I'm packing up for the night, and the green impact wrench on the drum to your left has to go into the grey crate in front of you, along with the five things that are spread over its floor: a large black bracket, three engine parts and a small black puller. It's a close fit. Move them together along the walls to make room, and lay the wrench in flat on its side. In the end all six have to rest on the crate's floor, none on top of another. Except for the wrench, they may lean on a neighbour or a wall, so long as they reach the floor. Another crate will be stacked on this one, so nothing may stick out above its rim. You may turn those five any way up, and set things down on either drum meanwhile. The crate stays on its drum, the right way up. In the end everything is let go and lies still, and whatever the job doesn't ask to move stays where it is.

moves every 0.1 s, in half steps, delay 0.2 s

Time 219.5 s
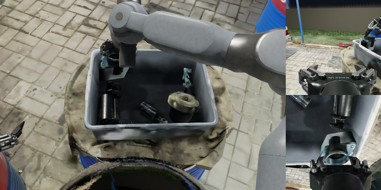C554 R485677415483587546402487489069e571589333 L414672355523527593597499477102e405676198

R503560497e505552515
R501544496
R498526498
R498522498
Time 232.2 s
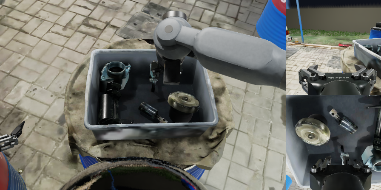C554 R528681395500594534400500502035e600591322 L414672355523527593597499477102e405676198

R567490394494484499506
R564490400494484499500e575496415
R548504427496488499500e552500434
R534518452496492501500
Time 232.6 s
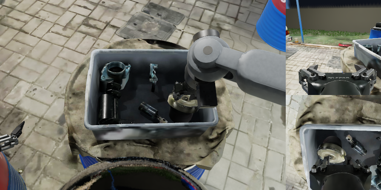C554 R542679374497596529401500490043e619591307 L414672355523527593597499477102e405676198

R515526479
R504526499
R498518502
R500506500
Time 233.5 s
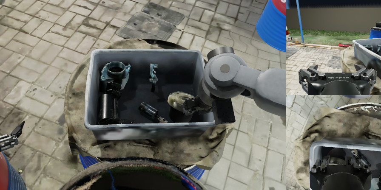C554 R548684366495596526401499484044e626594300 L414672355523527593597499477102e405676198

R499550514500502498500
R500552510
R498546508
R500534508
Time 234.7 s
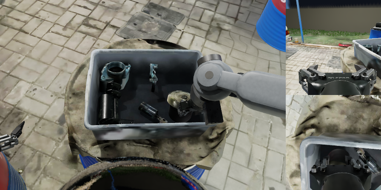C554 R547698375496597526401500485044e620596308 L414672355523527593597499477102e405676198

R493494558e470484522
R493494558e468480523
R497494559
R497494559
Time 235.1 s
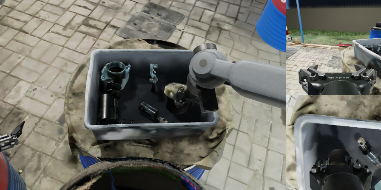C554 R545698384495597526401499484045e615595313 L414672355523527593597499477102e405676198

R497494557
R495494556
R493494558e464486523
R495494550e465480517
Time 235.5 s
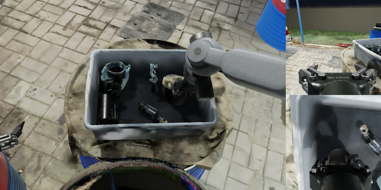C554 R543698393496597526401500484045e609594318 L414672355523527593597499477102e405676198

R499492541
R503492523
R503494513
R503496507
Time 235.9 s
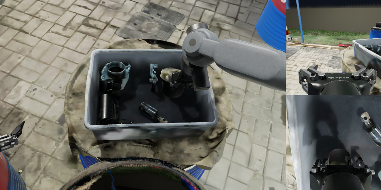C554 R542698401496596526401500485045e604593321 L414672355523527593597499477102e405676198

R503496507
R503496507
R503496507
R503496507
R503496507
R503496507
R501496504
hold
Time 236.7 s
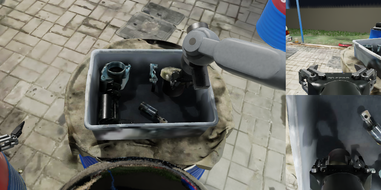C554 R542698402496596526401500485045e603593321 L414672355523527593597499477102e405676198

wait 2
R500498490
R503496480
R501476476
R500460471
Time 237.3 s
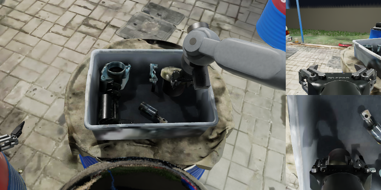C554 R543697402496596527401500486045e604592321 L414672355523527593597499477102e405676198

R495444468500494502500e512450468
R492438461501488504500e515448460
R485464451505474507500
R477496441508462512500
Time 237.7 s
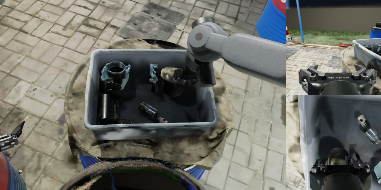C554 R543687397494596528401499484045e608587316 L414672355523527593597499477102e405676198

R467514431504450517500
R464514432501442521500e550512452
R474502445499442522500e526478457
R488488456499442520500
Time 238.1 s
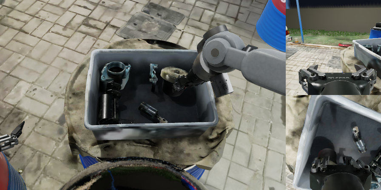C554 R537684387472592529414490449045e619588306 L414672355523527593597499477102e405676198

R495480470497446522500
R495482476493452521500e497488497
R491494488496466516500e475468513
R493508494498476508500
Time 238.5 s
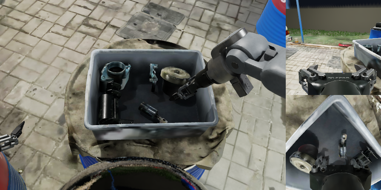C554 R534680380452586515441480422045e623588301 L414672355523527593597499477102e405676198

R489522493495488503500
R487530495
R490522491e483486511
R494510490e487484505
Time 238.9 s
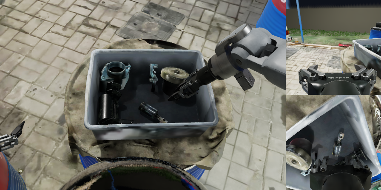C554 R531682381445583507454477414045e618584304 L414672355523527593597499477102e405676198

R500506492
R498504491
R498504491
R498504491
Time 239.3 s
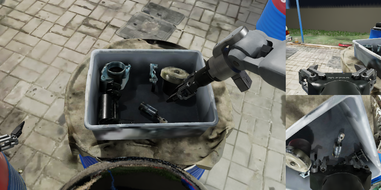C554 R531683380445583506454476414045e617583305 L414672355523527593597499477102e405676198

R498504491
R498504491
R497504493
R497504495
R499502496
R499502496
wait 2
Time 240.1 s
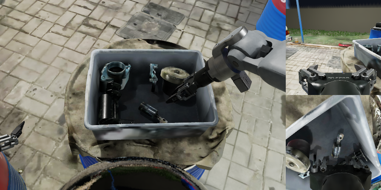C554 R530683380445583506454476414045e617583305 L414672355523527593597499477102e405676198

hold
R494510499
R490518500
R476538499
R463554500e470502534
R453570497e459508544
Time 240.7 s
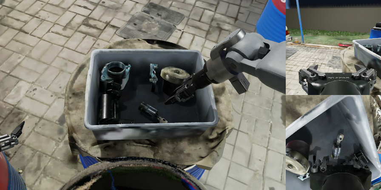C554 R529686380445583506454476415045e615584307 L414672355523527593597499477102e405676198

R453580497
R461568499
R467550501
R478530505
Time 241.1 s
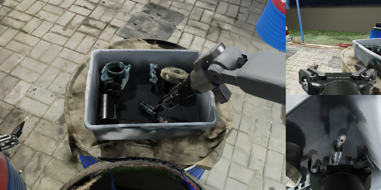C554 R519701379445584505454475414045e609587315 L414672355523527593597499477102e405676198

R485522503
R493510505502500500460
R497502503502500500460
R498498502500500500463
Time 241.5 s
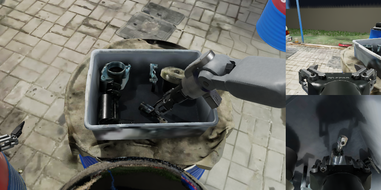C554 R516706380445583505454475414039e606590319 L414672355523527593597499477102e405676198

R498500502500500500463
R500500502500500500463
R500488502
R498478502
R495470503
R495468505
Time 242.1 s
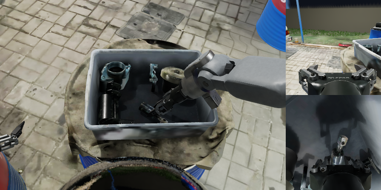C554 R517705380446584505454475415039e606590319 L414672355523527593597499477102e405676198

R495478505
R495486505
R495492503
R495492503
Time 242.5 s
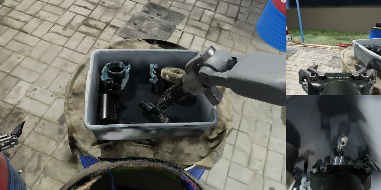C554 R517702380446584505454476415039e606588318 L414672355523527593597499477102e405676198

R495492503
R495492503
R495494503
R498496502
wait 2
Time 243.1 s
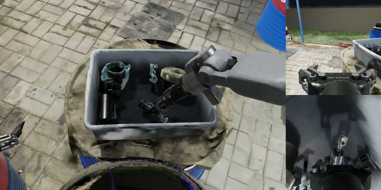C554 R516701380446584505454475414039e606588318 L414672355523527593597499477102e405676198

hold
R501498496502494500490
R502498490502488500490
R509502479500476500490
R516504473500466500490
R520504466500454498490
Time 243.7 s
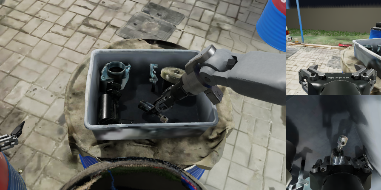C554 R516700378444583501461476411039e606588318 L414672355523527593597499477102e405676198

R522504458500446498490
R519508463498452498490
R519512472498460498490
R511522486500478500490
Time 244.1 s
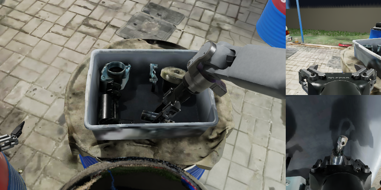C554 R519700369447583482495476403039e603587320 L414672355523527593597499477102e405676198

R507530497500494500490
R506530499
R504524501
R502514500
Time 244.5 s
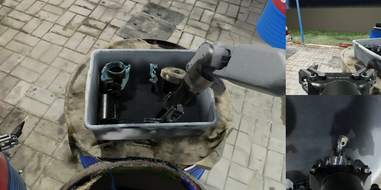C554 R521704366450583474509475404039e600589323 L414672355523527593597499477102e405676198

R502508500
R502504500
R502504500
R502504500
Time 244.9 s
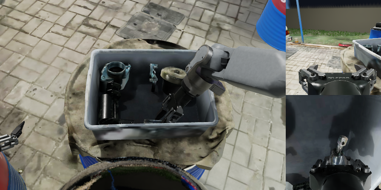C554 R521705366450583474509476403039e599590323 L414672355523527593597499477102e404676198

R502504500
R502504500
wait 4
R502502500500500498514 L489502504499502504500
R502502500500500498509 L480506508497506505500
R502502500500500500507 L449512517493512513500e418440516
L426518526490516518500e393416527
L396530533486520525500
L380532538483524529500
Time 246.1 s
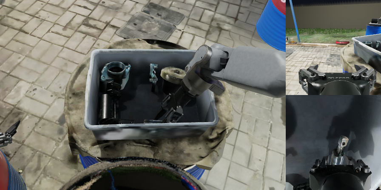C554 R521706367451583475509476403047e599590323 L406674359529533590594506467102e391667204

R506490499 L366530545482522533495
R512480503 L366528549480524532495e410390596
R525456514 L369526552478526534493e420380615
R538438521 L364522555475526537495
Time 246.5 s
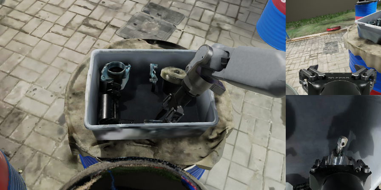C554 R522705367451583474509475404047e600590323 L387679366536549579584520449100e373649218

R554416531 L375514553472526541493
R564402533502502498500 L379506552469524544495
R586410526506510499500 L396494542469524546493
R603426516508518500500 L406484532468522548495
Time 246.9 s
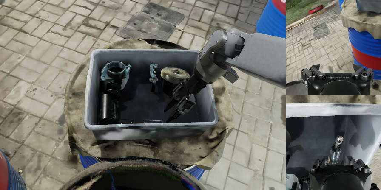C554 R530691370451583473509474404047e604585318 L365682377535572560562530428093e361624244

R618448496506524499500 L422478511470520549493
R618460486508526500500e568476409 L430472494470520549495
R621466485508526500500e563482404 L432472466471522547493
R621466485508526500500 L430468449471524547495
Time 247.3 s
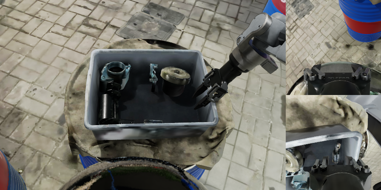C554 R552678372449584485496480402047e615579303 L347678382513592536537529412085e363605267

R620466487508526500500 L423478425469524544493
R616466486508524500500 L423482417470526542495
R599470490506520501500 L422490410471524536494e497478469
R584474493506518501500 L424496411472522531500e496480464
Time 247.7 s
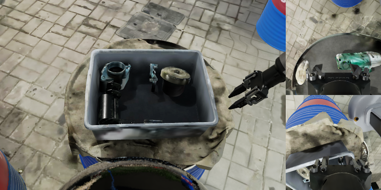C554 R578671370448586499478486404047e627578285 L331673369484598514512516402078e366598271

R560484497504514499500e511498461 L434510431480516524500
R535488498504508501500e501490478 L452526452486510515500
R517494498 L473532475492506506500
R506496499 L487528495e505482505
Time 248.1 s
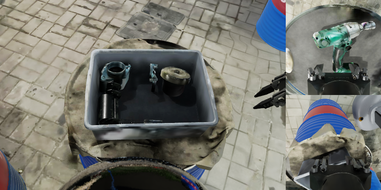C554 R593667368448585508467489406047e632580274 L314674352463593501496499400074e365596265

L494516499e507478506
L493500494
hold
hold
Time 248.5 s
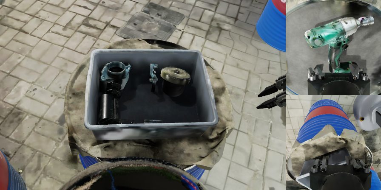C554 R594667368448585509466489406047e632580273 L313677351463593500494498400074e365595265

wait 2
L495512503499500496500
L491526504498502489500
L477554503498504481500
L468576505498504475500
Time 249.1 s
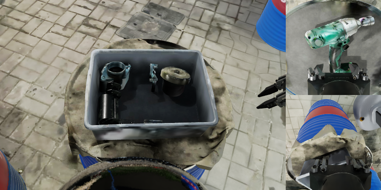C554 R594667368448585509466489406047e632580273 L313680352467594500493498400074e366595268

L464578496495500485500e517510561
L464566494e512512544
L479546495
L489532495
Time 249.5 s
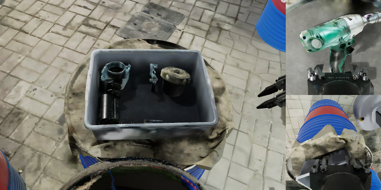C554 R594667368448585509466489406047e632580273 L308695353478598499491497400074e368597277

L496514501500500498460
L498504500500500498460
L498498502500500500460
L500500500500500500460
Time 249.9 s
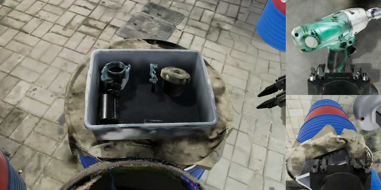C554 R594667368448585509466489406047e632580273 L306700352479598499491497400047e368599279

L500500500500500500460
L500500500500500500460
L500494502
L499488504
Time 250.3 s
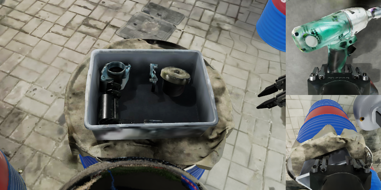C554 R594667368448585509466489406047e632580273 L306700352479598499491497400047e368599280

L499484506
L496480509
L493478511
L493474513
L494476515
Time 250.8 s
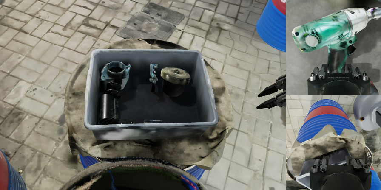C554 R594667368448585509466489406047e632580273 L307699352480598498491496400047e369599280

L496478516
L496482516
L495484513
L495484511
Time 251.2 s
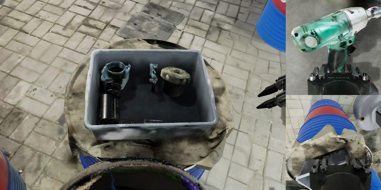C554 R594667368448585509466489406047e632580273 L306698352480598497491496400047e369598280

L495482513
L495482513
L495482513
L495482513
L495482513
L498486510
L499492504
hold
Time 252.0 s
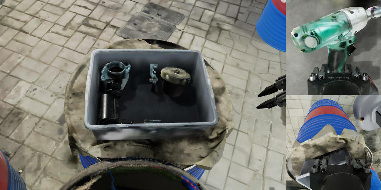C554 R594667368448585509466489406047e632580273 L306697353480598498491496400047e369598281

hold
hold
L500492500
L500486500
L498476502
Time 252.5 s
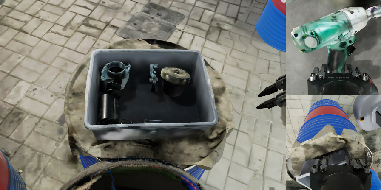C554 R594667368448585509466489406047e632580273 L306696353479598498491496400047e369598280

L500470500
L500448502
L501430504
L519434508501514504490
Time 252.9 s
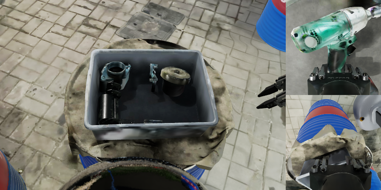C554 R594667368448585509466489406047e632580273 L306691353479598498491496400047e369596279

L536444514503526507490
L570472518501542506490
L588490520498554510490e491478440
L605496524500560508490e493484443
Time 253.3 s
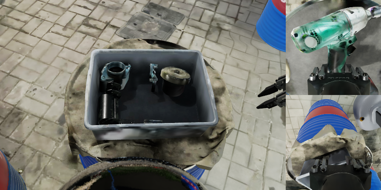C554 R594667368448585509466489406047e632580273 L310678354475597502479496402047e368592272

L613492526500562508490
L615492526500562508490
L621492528501564506490
L625490529501562504490
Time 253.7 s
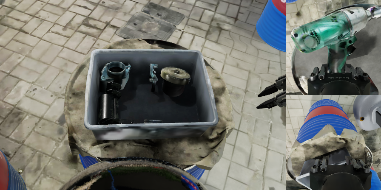C554 R594667368448585509466489406047e632580273 L328676358470595513442493419047e366590260

L627488529503562505490e517450481
L631486528503562505490e549376499
L627484519498562508490
L625488519496560507490
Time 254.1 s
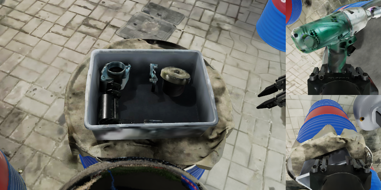C554 R594667368448585509466489406047e632580273 L353674365476593527412491453047e367587255

L633492518497560503490e556420523
L639492520498560502490e549436526
L636492523497560503490
L642488526498560502490
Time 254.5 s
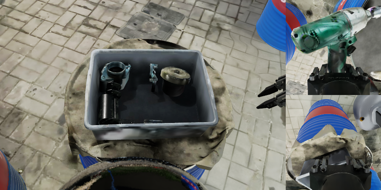C554 R594667368448585509466489406047e632580273 L380672369487593534401487496047e378567259

L649484528498560500490e541466544
L649484530498558502490e553460555
L647486530498558502490
L648486528498558502490
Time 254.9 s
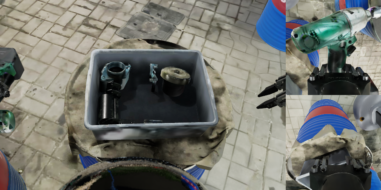C554 R594667368448585509466489406047e632580273 L408670373500594534409486539047e386560267

L645484529498556502490e585460567
L647482530498554502490e605452569
L643482529497554503490
L639484528495552503490
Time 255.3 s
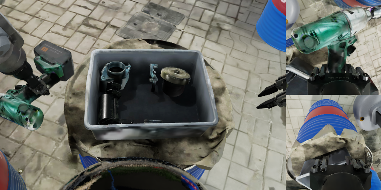C554 R594667368448585509466489406047e632580273 L439669376511596527434487574047e400553280

L643482529496552501490e594492563
L647480530498552502490e595498561
L643480529500552502490
L644480525498552500490
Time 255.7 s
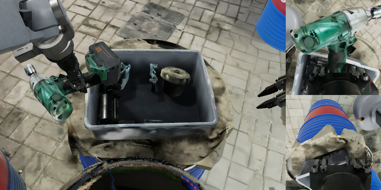C554 R594667368448585509466489406047e632580273 L468667379516597516469489595047e420550294

L645478523498550500490
L645476521498552498490e561546565
L643476519497552497490e556560568
L627476511492546492490
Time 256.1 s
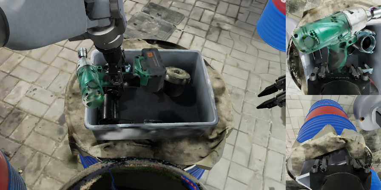C554 R594667368448585509466489406047e632580273 L497666381517598506510493599047e438554306

L612476505492542490490
L568496509494528492490
L541516509495516493490e497558540
L515522506495504493490
